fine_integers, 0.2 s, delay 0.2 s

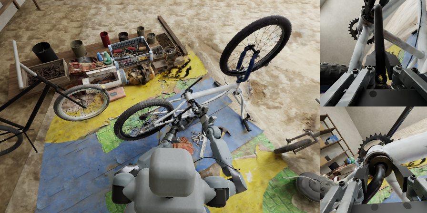R 682 -201 442, 90 44 -4, 39 -83 -40, 43. L 600 -107 379, 92 -38 7, -18 -58 -80, 15. Camera -100 38 1635, 52 1 -85, 3 -100 0
68219,-20146,44230,-19236,-432,-16762,4304,59979,-10698,37934,-15192,11703,-19739,1542

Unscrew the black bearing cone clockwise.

68115,-20118,44154,-18175,2679,-14517,3242,59973,-10723,37930,-15203,11704,-19754,0
